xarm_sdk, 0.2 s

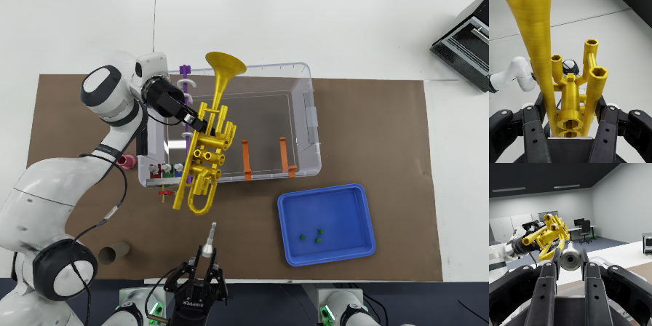R 334 77 394, 96 -24 17, -22 -96 -15, 27. L 593 82 411, -61 -75 26, 0 33 94, 57. Camera 460 4 891, 13 -1 -99, 1 -100 1
right.set_servo_cartesian([333.9, 77.2, 393.6, -41.9, -77.1, -151.5])
right.set_gripper_position(259)
left.set_servo_cartesian([592.6, 81.9, 411.3, 74.5, -11.3, -36.1])
left.set_gripper_position(545)

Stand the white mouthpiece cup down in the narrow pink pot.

right.set_servo_cartesian([334.9, 22.4, 382.8, -30.3, -74.3, -160.8])
right.set_gripper_position(3)
left.set_servo_cartesian([592.6, 81.9, 411.3, 74.4, -11.2, -36.0])
left.set_gripper_position(153)
